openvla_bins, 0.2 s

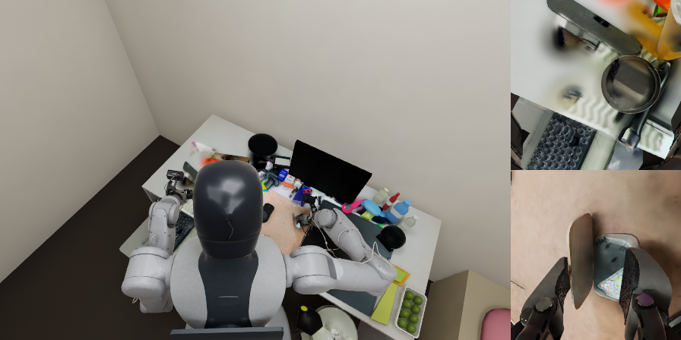R 220 261 1413, -49 16 85, 86 25 45, 41. L -336 84 1288, 8 -35 93, 99 13 -4, 121. Camera 1342, 2 -55 -83

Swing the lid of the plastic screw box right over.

131 128 128 128 109 141 81 128 128 128 128 128 128 255
